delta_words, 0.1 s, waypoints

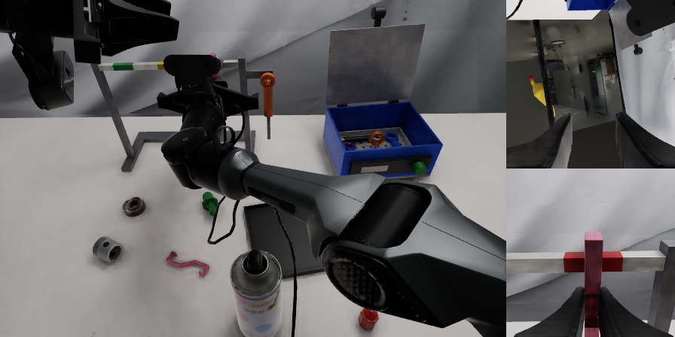R -83 293 548, 5 9 99, 100 3 -6, 9. L -104 120 364, 89 30 35, -32 -14 94, 33. Camera 480, -3 68 73, 100 5 0

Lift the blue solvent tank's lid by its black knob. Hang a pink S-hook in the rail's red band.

R right 1 down 1 away 6 tipaway 0 close 9 L right 0 tipaway 0 open 1
